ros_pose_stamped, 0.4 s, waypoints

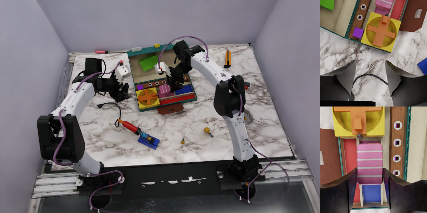R 436 -30 79, -9 62 -78, 99 17 2, 52. L 376 189 141, 36 -69 -62, -88 -47 1, 60. Camera -127 40 890, 48 -1 -88, -5 -100 -2
right_pose: {position: {x: 0.4356, y: -0.0298, z: 0.0794}, orientation: {x: -0.605, y: -0.724, z: -0.221, w: 0.246}}
right_gripper: {position: 0.0516}
left_pose: {position: {x: 0.3764, y: 0.1888, z: 0.1405}, orientation: {x: 0.773, y: -0.464, z: 0.370, w: 0.227}}
left_gripper: {position: 0.0604}

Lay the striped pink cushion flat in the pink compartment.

right_pose: {position: {x: 0.4360, y: -0.0257, z: 0.0690}, orientation: {x: -0.600, y: -0.715, z: -0.233, w: 0.273}}
right_gripper: {position: 0.0106}
left_pose: {position: {x: 0.3767, y: 0.1890, z: 0.1403}, orientation: {x: 0.773, y: -0.464, z: 0.370, w: 0.227}}
left_gripper: {position: 0.0601}
